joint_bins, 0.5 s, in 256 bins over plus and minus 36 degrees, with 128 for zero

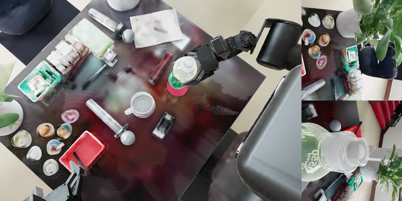R joints 43 -27 -7 -139 -3 15 46, 263 -134 198, 47 77 -43, 87 -49 7, 68. L joints 24 18 31 -151 16 69 -30, 361 325 247, 79 -23 -57, -26 -96 3, 107. Camera 202 97 870, 12 -15 -98, -79 -62 0

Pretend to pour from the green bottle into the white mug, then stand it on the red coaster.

120 132 138 158 128 111 129 64 128 128 128 128 128 128 128 255
